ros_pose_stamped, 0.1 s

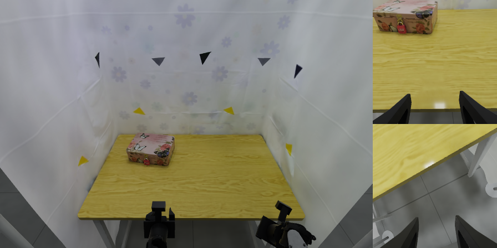R 495 -225 79, 53 -1 -85, -43 -87 -25, 40. L 550 151 115, 94 0 -34, 0 -100 -1, 53. Base. Camera 152 61 776, 83 0 -55, 0 -100 0
right_pose: {position: {x: 0.4949, y: -0.2248, z: 0.0793}, orientation: {x: -0.929, y: 0.248, z: -0.265, w: 0.066}}
right_gripper: {position: 0.0400}
left_pose: {position: {x: 0.5497, y: 0.1507, z: 0.1147}, orientation: {x: -0.819, y: 0.001, z: -0.574, w: 0.002}}
left_gripper: {position: 0.0528}
base: {forward: 0.0000, left: 0.0000, turn_left: 0.000}

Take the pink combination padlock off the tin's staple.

right_pose: {position: {x: 0.4949, y: -0.2247, z: 0.0793}, orientation: {x: -0.929, y: 0.248, z: -0.265, w: 0.066}}
right_gripper: {position: 0.0396}
left_pose: {position: {x: 0.5498, y: 0.1509, z: 0.1149}, orientation: {x: -0.819, y: 0.001, z: -0.574, w: 0.003}}
left_gripper: {position: 0.0532}
base: {forward: 0.0065, left: 0.0070, turn_left: 0.002}
